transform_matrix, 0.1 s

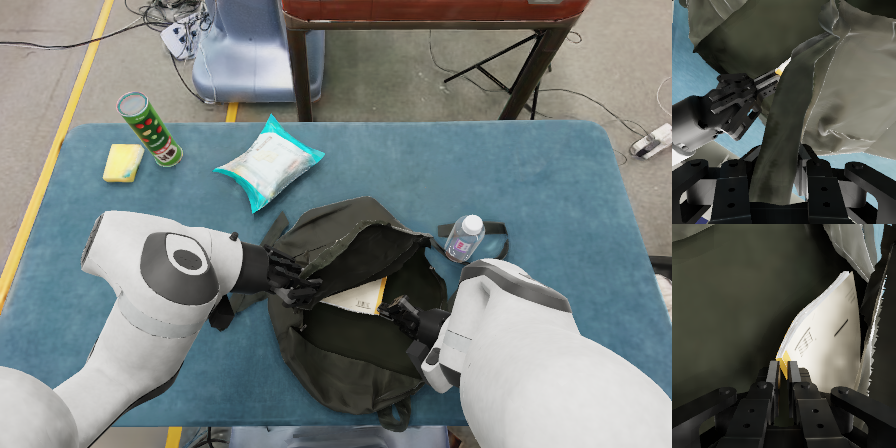R 364 -110 62, 43 61 -67, 52 44 73, 6. L 390 32 209, 2 -72 -69, 80 43 -42, 12. Camera 207 -12 867, 40 0 -92, -3 -100 -1
right matrix: -0.738 0.519 0.431 0.364 0.663 0.439 0.606 -0.110 0.126 0.733 -0.668 0.062; gripper: 0.006
left matrix: -0.603 0.797 0.022 0.390 0.541 0.429 -0.723 0.032 -0.586 -0.424 -0.690 0.209; gripper: 0.012

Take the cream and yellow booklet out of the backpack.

right matrix: -0.739 0.516 0.433 0.361 0.662 0.441 0.606 -0.113 0.121 0.735 -0.667 0.063; gripper: 0.000
left matrix: -0.605 0.796 0.024 0.397 0.540 0.432 -0.722 0.035 -0.586 -0.424 -0.691 0.209; gripper: 0.000
